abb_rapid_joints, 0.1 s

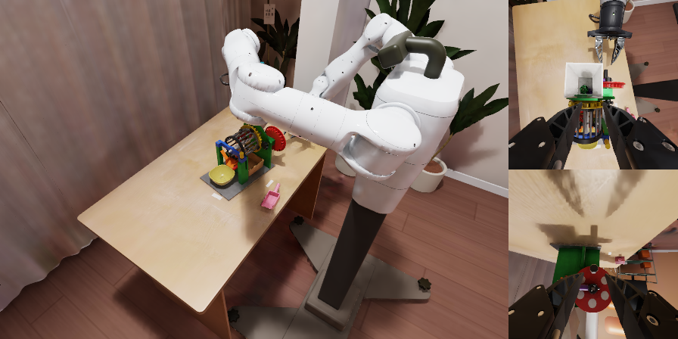R joints 12 -38 -68 -85 -102 37 -38, 397 -163 109, 14 86 -50, -99 17 0, 36. L joints -15 -73 15 -70 -42 38 -70, 475 -29 270, -4 -28 -96, -99 14 0, 36. Camera -54 745 856, 41 -59 -69, -82 -57 0
T_ROB_R: MoveAbsJ [12.0,-38.1,-68.0,-84.5,-102.2,36.5,-38.4], vmax, fine, tool0;
T_ROB_R: g_MoveTo 36.5;
T_ROB_L: MoveAbsJ [-14.8,-72.8,14.8,-70.1,-42.2,37.6,-70.0], vmax, fine, tool0;
T_ROB_L: g_MoveTo 36.1;

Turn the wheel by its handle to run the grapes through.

T_ROB_R: g_MoveTo 37.0;
T_ROB_L: MoveAbsJ [-15.6,-74.9,15.1,-67.1,-41.6,36.6,-71.4], vmax, fine, tool0;
T_ROB_L: g_MoveTo 36.8;
